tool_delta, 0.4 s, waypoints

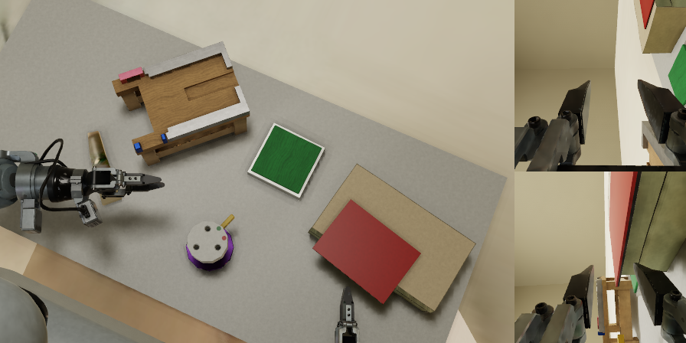R 169 1262 77, 3 3 100, 1 100 -3, 36. L -183 1164 270, 100 -1 1, 1 100 0, 40. Camera 1380, 0 97 24, 100 0 0

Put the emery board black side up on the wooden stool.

R509512501504503502499 L500500500500500500499
